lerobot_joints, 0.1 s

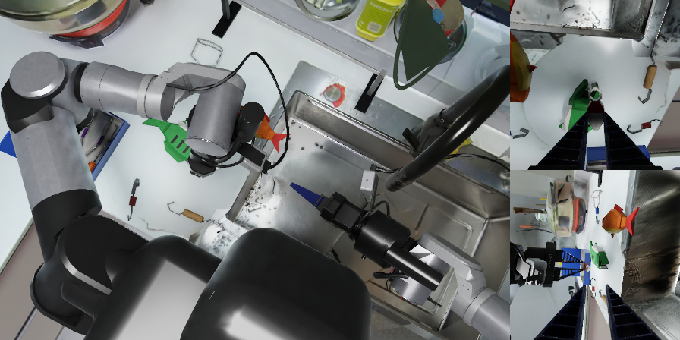R joints -60 -71 91 -119 -30 -19 17, 281 12 303, 20 94 -28, 9 -30 -95, 28. L joints -61 65 -50 -128 85 102 98, 248 209 285, -12 7 -99, -99 -11 11, 22. Camera 116 23 1203, 17 9 -98, 47 -88 0
{"right_j1.pos": -60.4, "right_j2.pos": -71.2, "right_j3.pos": 90.7, "right_j4.pos": -118.6, "right_j5.pos": -29.8, "right_j6.pos": -19.1, "right_j7.pos": 16.7, "right_grip.pos": 27, "left_j1.pos": -60.6, "left_j2.pos": 65.4, "left_j3.pos": -49.6, "left_j4.pos": -128.4, "left_j5.pos": 85.2, "left_j6.pos": 102.4, "left_j7.pos": 97.7, "left_grip.pos": 21}

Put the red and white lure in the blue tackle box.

{"right_j1.pos": -60.4, "right_j2.pos": -71.2, "right_j3.pos": 90.7, "right_j4.pos": -118.6, "right_j5.pos": -29.8, "right_j6.pos": -19.1, "right_j7.pos": 16.7, "right_grip.pos": 27, "left_j1.pos": -62.3, "left_j2.pos": 75.1, "left_j3.pos": -49.7, "left_j4.pos": -133.0, "left_j5.pos": 88.8, "left_j6.pos": 103.6, "left_j7.pos": 85.4, "left_grip.pos": 0}
